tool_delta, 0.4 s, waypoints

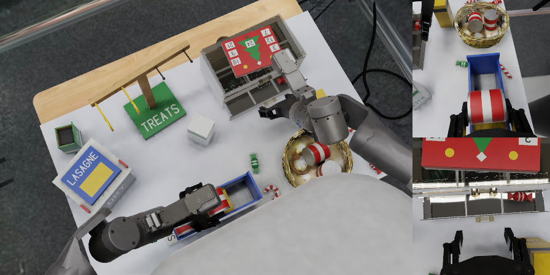R 172 946 349, -22 87 45, 89 0 45, 65. L 14 872 99, 67 67 32, 43 1 -91, 52. Camera 1012, 0 96 27, 100 0 0

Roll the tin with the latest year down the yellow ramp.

R500500500500500500500 L491502507500500500459
